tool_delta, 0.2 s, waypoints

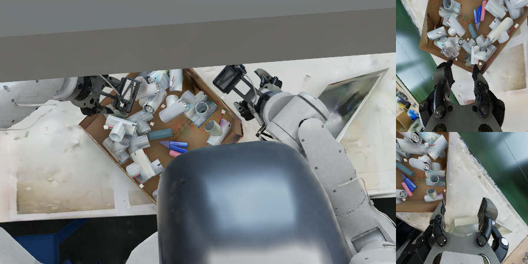R 118 1095 296, -28 83 47, 66 -19 73, 82. L -192 1071 270, 41 91 2, -31 16 -94, 42. Camera 1257, 0 98 18, 100 0 0

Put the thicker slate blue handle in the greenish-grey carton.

R507488505503498493492 L486511487500501499501
